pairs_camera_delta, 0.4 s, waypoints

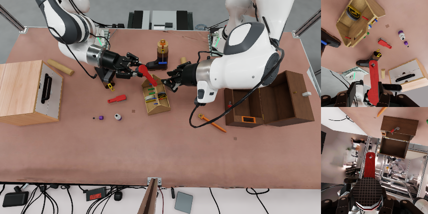R -79 -157 608, 95 30 1, 26 -82 51, 48. L 26 -121 579, -62 -10 78, -55 77 -34, 42. Camera 936, 0 -32 -95

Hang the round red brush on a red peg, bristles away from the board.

R: position x=+59 y=-59 z=+24 rotation rx=-13.3 ry=-21.9 rz=-16.1 grip=-39 | L: position x=+91 y=-36 z=+36 rotation rx=-4.3 ry=+15.2 rz=+20.4 grip=-1
